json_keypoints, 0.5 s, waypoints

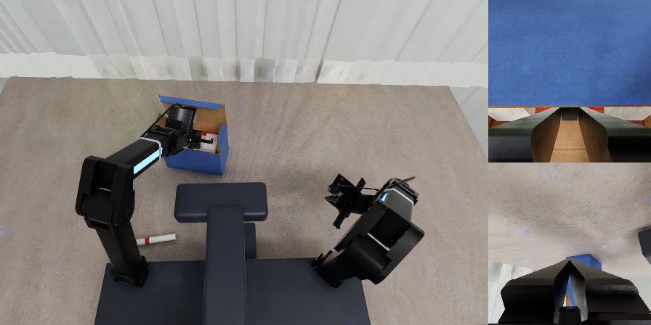R 224 -306 134, 43 55 -71, -78 62 1, 0. L 458 125 135, 58 -12 -81, 21 98 1, 18. Camera -97 -32 945, 49 -2 -87, -2 -100 1
{"right": {"points": [171.9, -372.8, 219.1, 231.8, -312.7, 133.7, 216.2, -300.2, 133.8]}, "left": {"points": [389.0, 139.1, 231.9, 462.0, 143.5, 134.9, 454.1, 106.5, 134.7]}}

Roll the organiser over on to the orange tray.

{"right": {"points": [171.8, -371.9, 219.1, 231.8, -311.9, 133.7, 216.2, -299.4, 133.9]}, "left": {"points": [389.2, 140.6, 230.3, 462.1, 143.2, 133.1, 454.1, 106.6, 133.4]}}
